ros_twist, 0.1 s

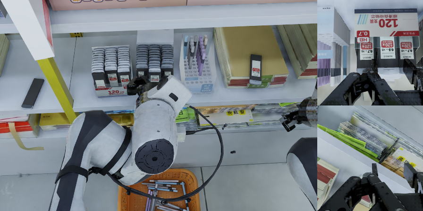R 366 -360 49, 49 -8 -87, -43 85 -32, 46. L 474 18 101, 88 -3 -47, 4 100 1, 45. Camera -3 33 718, 52 -3 -85, -6 -100 0

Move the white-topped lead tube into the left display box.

right_twist: {linear: {x: 0.014, y: 0.033, z: 0.026}, angular: {x: -0.43, y: 0.06, z: 0.53}}
right_gripper: {position: 0.045}
left_twist: {linear: {x: 0.007, y: 0.006, z: -0.002}, angular: {x: -0.01, y: -0.02, z: 0.00}}
left_gripper: {position: 0.005}
